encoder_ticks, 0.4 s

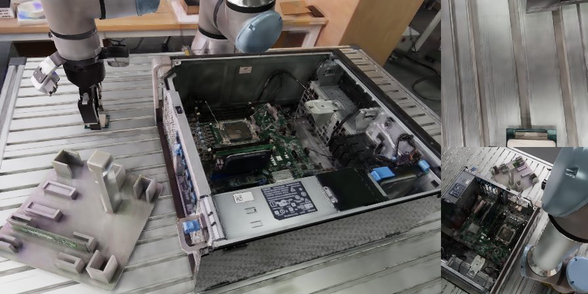R joints 13 -79 136 -146 -90 20, 216 -352 16, 0 -1 -100, 99 -12 0, 62. Camera 760 -284 489, -62 30 -73, 30 95 13
2191,1144,3592,392,1027,2272,62

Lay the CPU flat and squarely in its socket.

2191,1152,3593,385,1027,2272,62
